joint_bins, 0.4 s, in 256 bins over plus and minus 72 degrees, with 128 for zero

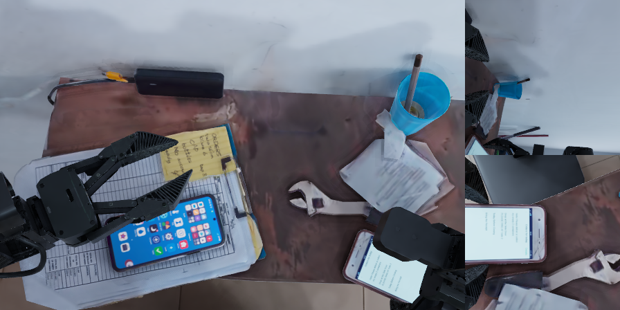R joints -44 -65 65 -140 -66 79 -6, 254 -199 1, 8 16 -98, 93 -36 2, 77. L joints -22 79 -73 -114 47 -38 -9, 359 116 158, 51 -86 -7, -86 -51 0, 40. Camera 163 39 775, 32 2 -95, 6 -100 0

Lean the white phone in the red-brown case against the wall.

124 124 122 124 105 126 112 96 128 128 128 128 128 128 128 108
